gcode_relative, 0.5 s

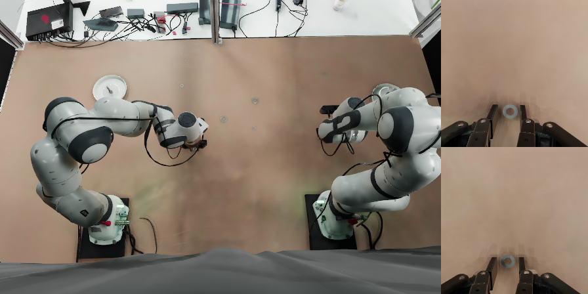R 345 -542 20, -2 0 -100, 1 -100 0, 31. L 299 129 13, 0 1 -100, 1 -100 -1, 31. Camera -143 -3 1309, 33 0 -95, -2 -100 -1

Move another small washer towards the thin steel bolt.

T1 G91 G1 X-0.2 Y-0.1 Z-1.9 A0.0 B0.0 C0.0 S31.0
T2 G91 G1 X0.0 Y0.0 Z0.0 A0.0 B0.0 C0.0 S30.6
